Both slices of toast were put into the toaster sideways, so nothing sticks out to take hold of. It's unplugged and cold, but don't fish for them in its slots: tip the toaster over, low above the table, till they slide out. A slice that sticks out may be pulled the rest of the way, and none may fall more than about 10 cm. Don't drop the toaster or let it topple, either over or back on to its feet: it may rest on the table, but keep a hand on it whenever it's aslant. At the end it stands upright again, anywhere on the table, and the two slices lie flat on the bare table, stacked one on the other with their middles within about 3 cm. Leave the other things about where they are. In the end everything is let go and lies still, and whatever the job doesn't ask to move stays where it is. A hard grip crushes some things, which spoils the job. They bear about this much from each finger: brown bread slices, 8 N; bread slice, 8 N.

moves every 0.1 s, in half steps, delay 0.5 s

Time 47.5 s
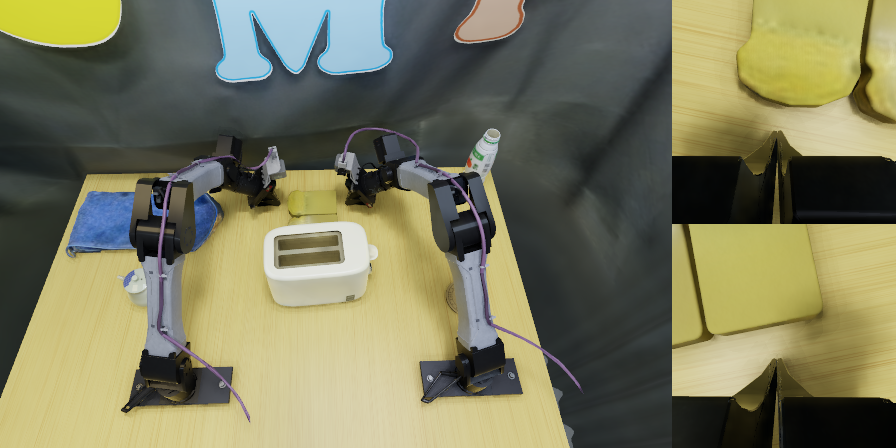C558 R506728410422561513517501599000 L460728409577561517522499403000

R490502497 L506504499
R482502494 L514506497
R484502494 L514506497
R484504494 L519508494
R488506497 L517510494498500502500
R488508499 L515512493
R488508499 L517512494
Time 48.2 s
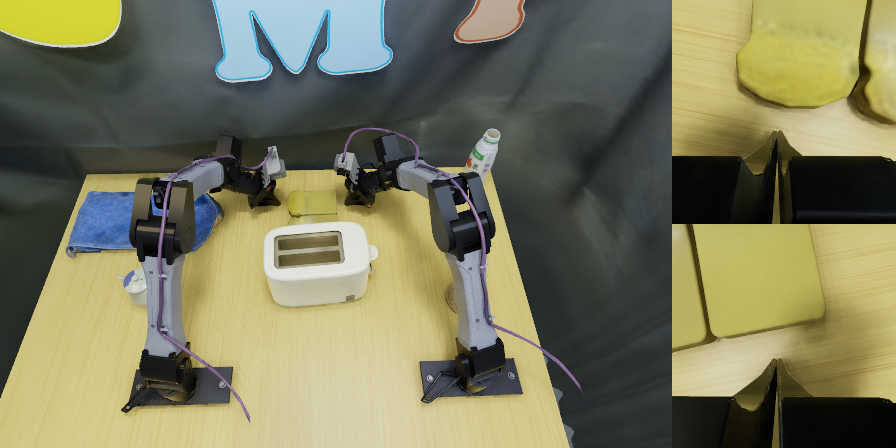C558 R505728409421561512516501599000 L461727409578561517522499402000

R488510501498506496500 L517512496
R489508505500506496500 L517512496
R489506505500506496500 L515512495
R494506503 L513512495
R496504504 L511512493
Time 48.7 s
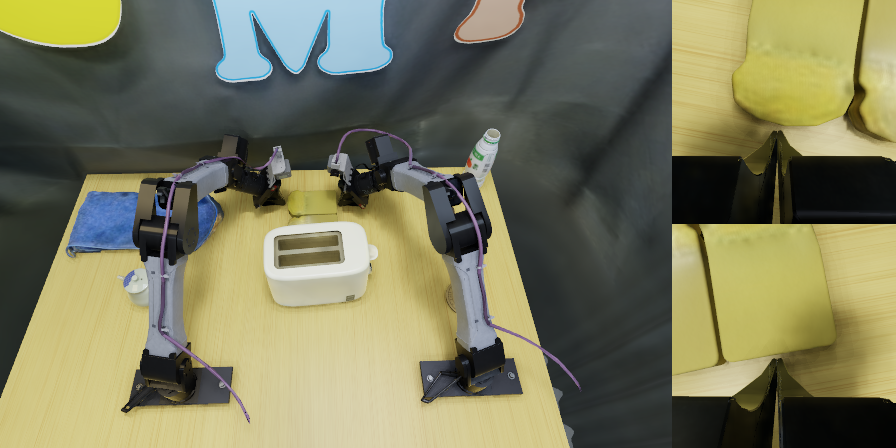C558 R500728408420560511515501599000 L464727409578560516521499402000

R496504504 L509512493
R496504504 L509510493
R496504504 L509510493
R496504504 L509510493
R496504502 L509510493
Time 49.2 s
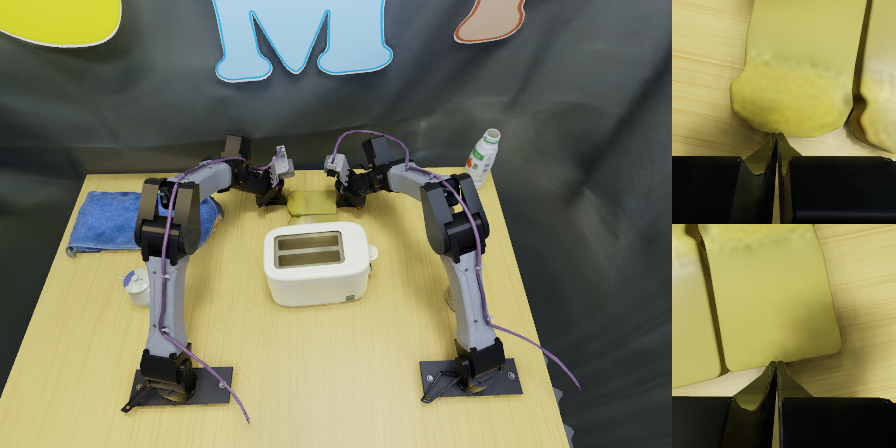C558 R499728408421560512517503599000 L466727409578560517522499402000

R496502502 L509510491
R496502500 L507510491
R496502500 L507508491
R496500498 L507508491
R496500498 L505506490
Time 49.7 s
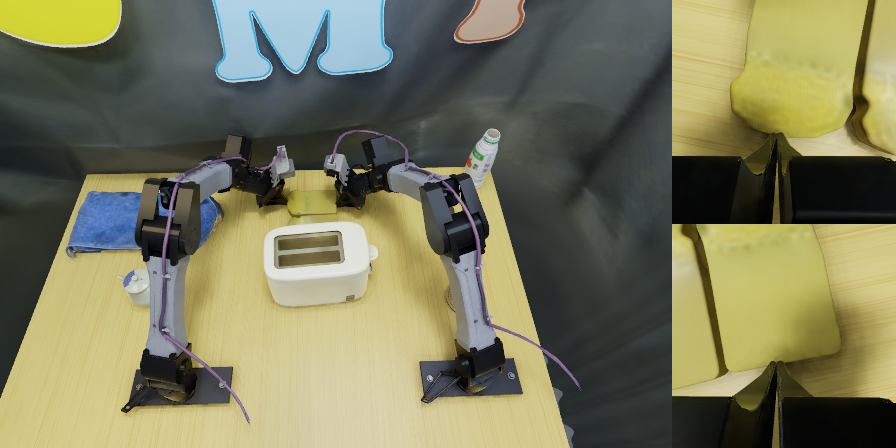C558 R499728408422561513518502598000 L466727410577561518523499403000

R496498498 L505506490
R496498498 L505506490
R496498498 L505504492
R496498498 L505502492
R496498498 L505502494
R496498498 L504500496
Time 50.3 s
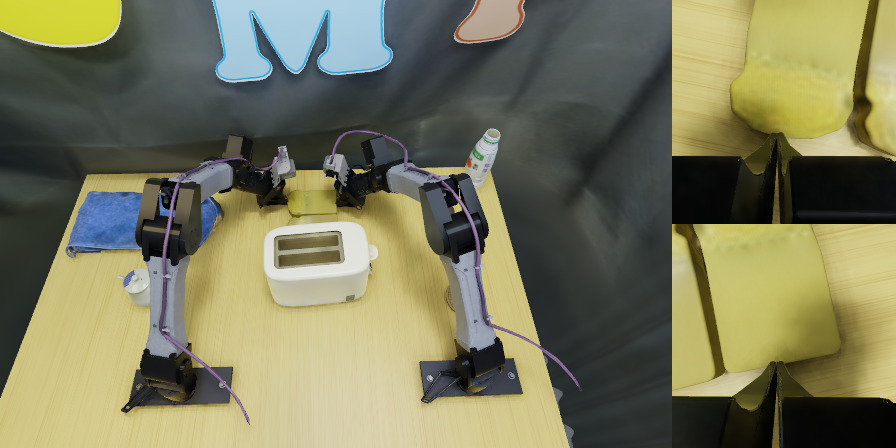C558 R499729408422561514518502598000 L466728410577561518523500403000

R496498498 L504500496
R496498498 L504500496
R496498498 L504500496
L504498496
L504500496
L504498498
L504498496
R498498498 L502498498
R500498498 L500498498
L502498498
hold
hold
hold
R502500498 L500498498
L498498498
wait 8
R504500498 L496498498
R506500499 L496498498
R506498499 L496498498
R506500499 L496498498
R504500498 L496498498
R504500498 L496498498
R506500499 L496498498
R506500499 L496498498
R506500499 L496498498
R506500499 L496498498
R506500499 L494498497
R508500499 L492498497
R508500499 L492498497
R508500499 L494498497
R508500499 L494498497
R508502499 L492498499
R508502499 L494498499
R506502501 L494496501
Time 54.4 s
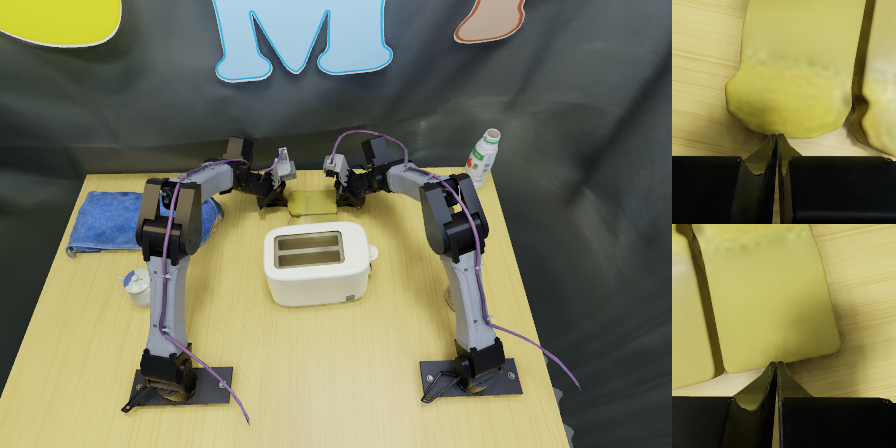C558 R499729409422561513518501598000 L466729409577562517523499403000

R506502501 L494498503
R506502501 L494498503
R506502501 L493498505
R506502501 L493498505
R504500500 L493498505
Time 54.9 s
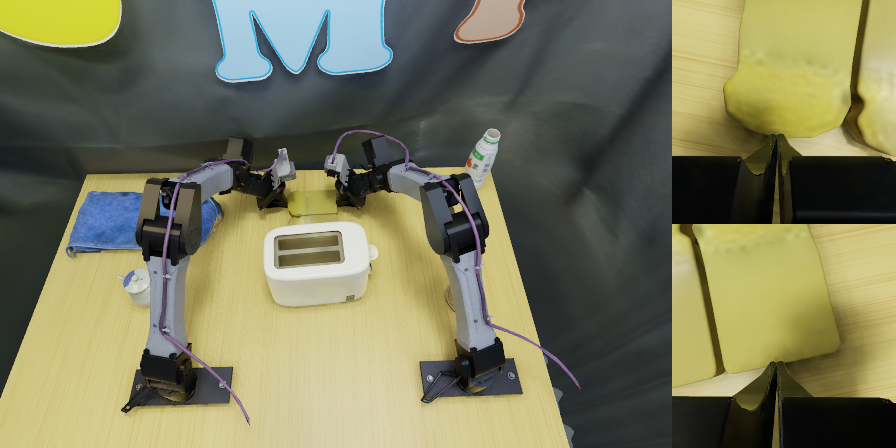C558 R499729408421560513517502599000 L466729408577561516522498402000

R504500502 L493498505
R504498502 L495498506
R504498504 L495498506
R504498504 L495498506
R504496504 L495498506
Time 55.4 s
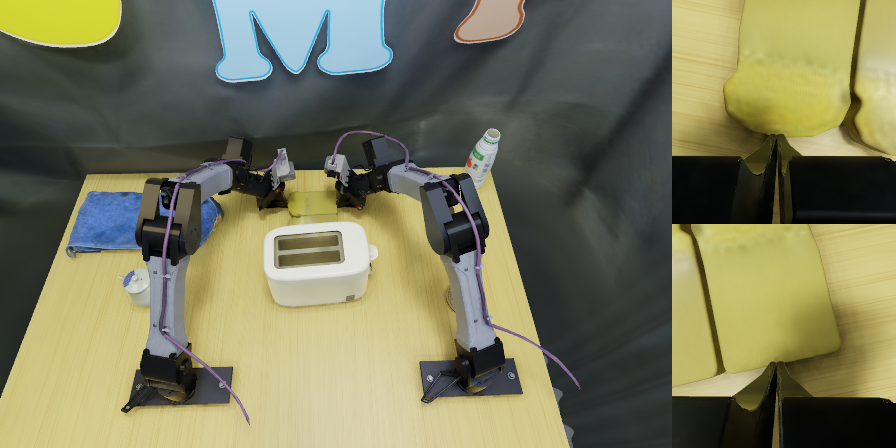C558 R499729408421561512517502598000 L466729408578561515521498402000

R504496504 L495498506
R504496504 L496498504
R504496504 L498498504
R502496502 L498498504
R502496502 L498500504
R502496502 L498498504
R502498502
R502496502
R502496502
R498496502 L502498502
R496496502 L504498502
R496496502 L506496503
R496492504 L506494503
R494478503 L504478502
R494462503 L504462502
R493444505 L506446505
R491430513508498503500 L505430511508500499500
R488424501512498503500 L509424495510500497500
R489428485512498505500 L510418477512500497500
R494450459508498503500 L511426453512498497500
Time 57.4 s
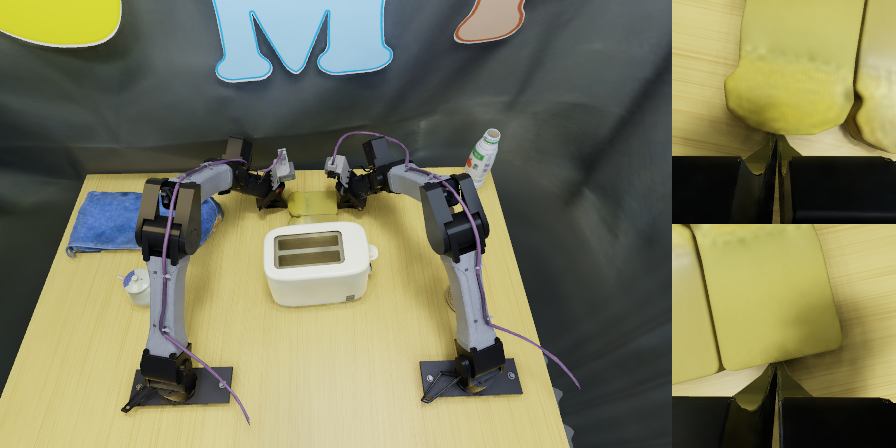C558 R500729407422562511518504598000 L466729407577562515522497402000

R497478443 L512444439510498499500
R498498440500496500500 L509466433
R499504444498494500500 L506476436
R497502468 L504478458
R496498482502488502500 L503474474504494498500
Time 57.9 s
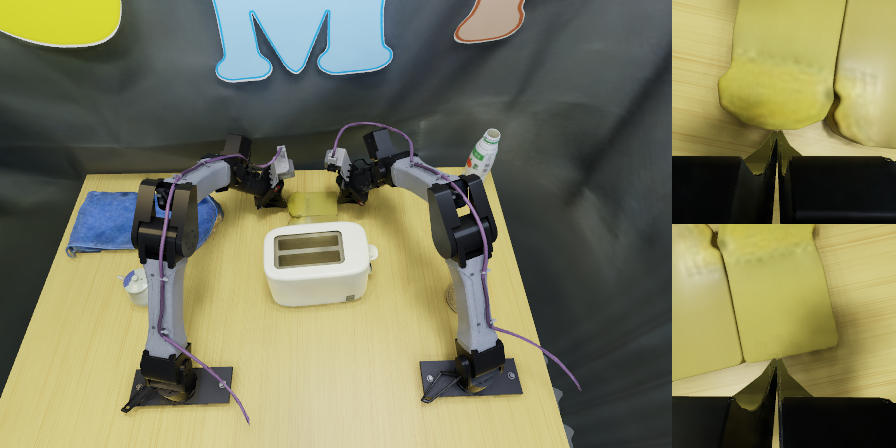C558 R500721405422562512517503598000 L466725405577562513521495402000

R495496485504480502500 L502474480504496498500
R494498481504474502500 L502478476504500498500
R489492489507472507500 L504478476504504498500
R486490499509476509500 L506480480506512499500
R486498501509480509500 L506480482508520499500
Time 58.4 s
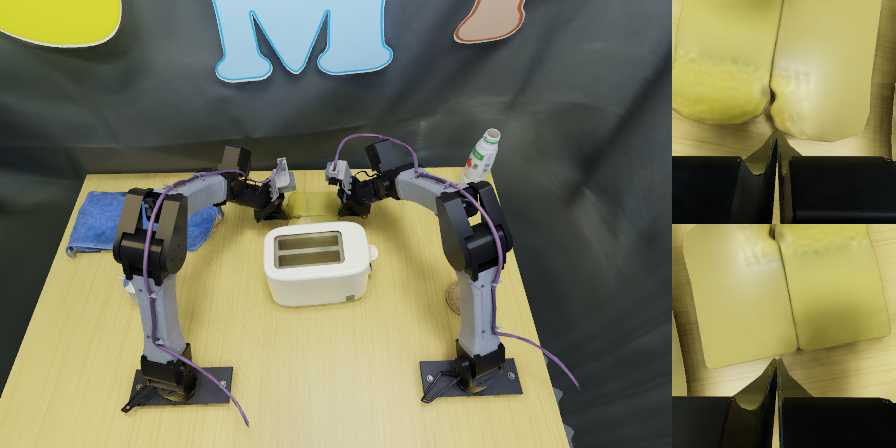C558 R501718393422562509514503599000 L468721393577562515521497402000

R486504499505482507500 L507478487510524497500
R488508499501482506500 L510476499513522493500
R488514503501486506500 L511482509515516493500
R487522509503490506500 L511494507511510493500
R489532505500494504500 L508504505507506495500
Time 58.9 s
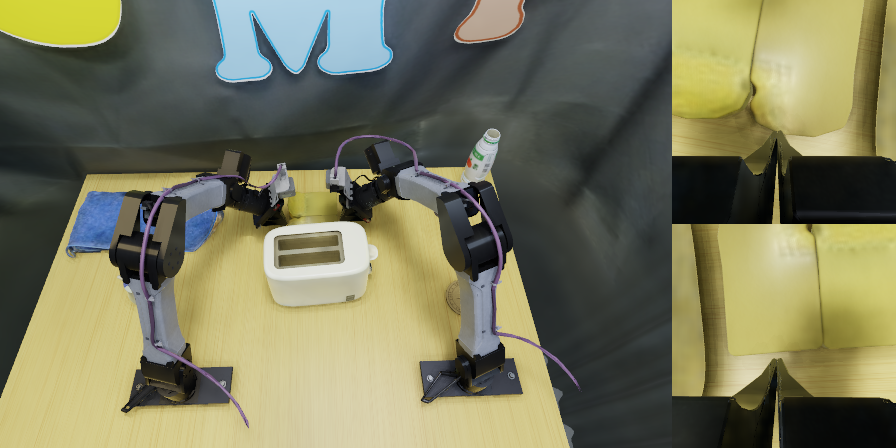C558 R501719388423563500503504600000 L467722389577563513521495402000

R489536505498496504500 L508508505505504494500
R492538501496496504500 L506508501502504496500
R494536497494496503500 L506506499
R494532495494496501500 L504502498
R495530493494496501500 L504498498
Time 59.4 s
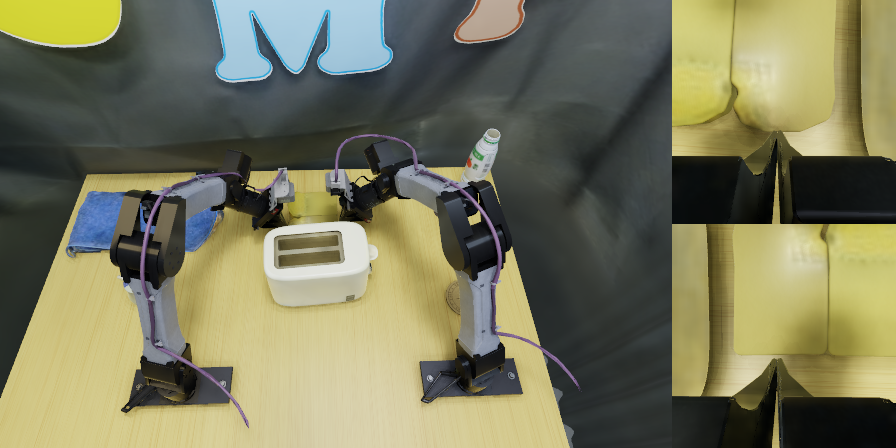C558 R501718387422562495495501600000 L467721386578563506510497401000

R494530495492498501500 L504498498
R496530496492498501500 L504498498
R496524498494498501500 L504498498
R496510500 L504498498
R496498502
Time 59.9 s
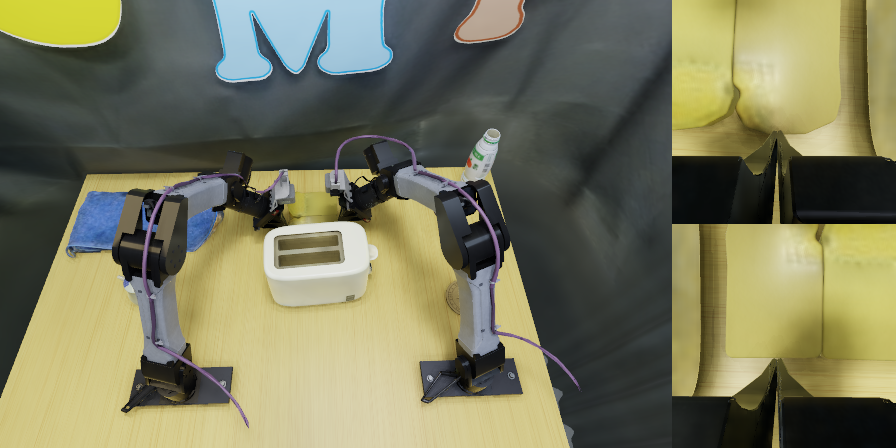C558 R500719388421562496494499600000 L468723387578562506509498400000

R496496502
R498498504
R500498504
hold
hold
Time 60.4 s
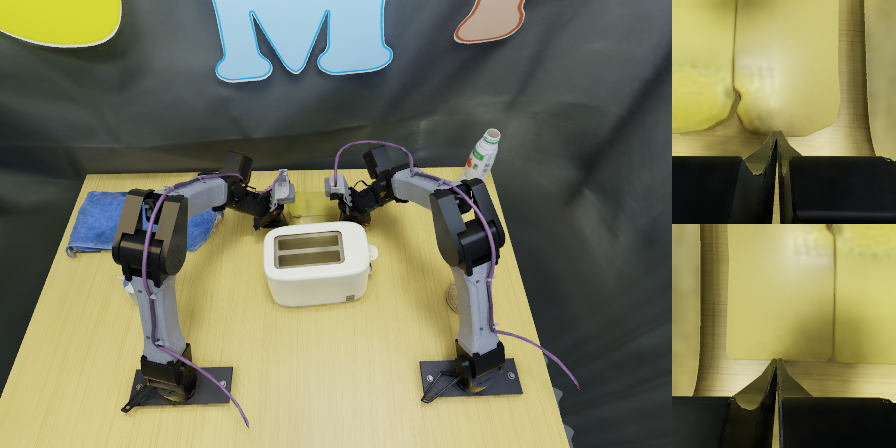C558 R500723387422562493493503600000 L468722387579561506508499400000

hold
hold
R500498502
R500496502
R500496502
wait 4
R510498503 L488500497
R520496506500504500500 L479500492500498500500
R522506504 L475508494
